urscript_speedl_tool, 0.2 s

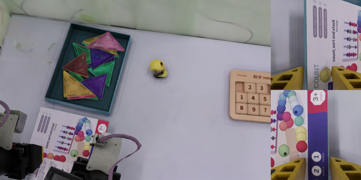R -93 766 110, -16 84 52, 94 28 -18, 30. L -232 749 140, 38 84 39, 93 -34 -17, 35. Camera 817, 0 94 35, 100 0 0

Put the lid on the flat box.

speedl(in_tool([0.099, -0.030, -0.030, -0.01, 0.01, -0.03]), a=5) # right
rq_move(173) # right
speedl(in_tool([0.107, 0.027, -0.025, 0.03, 0.00, 0.04]), a=5) # left
rq_move(163) # left
